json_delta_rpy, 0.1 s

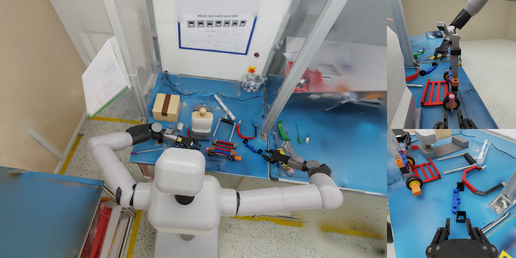R 358 -429 43, 49 71 -51, 82 -57 -1, 31. L 361 -38 64, -17 -94 -29, -98 18 0, 20. Camera -199 -34 1173, 52 3 -85, 7 -100 1

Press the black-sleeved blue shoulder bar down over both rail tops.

{"right": {"position": {"x": 0.0, "y": -1.2, "z": -0.4}, "rotation": {"roll": 0.2, "pitch": 0.1, "yaw": -0.2}}, "left": {"grip": 0.26}}
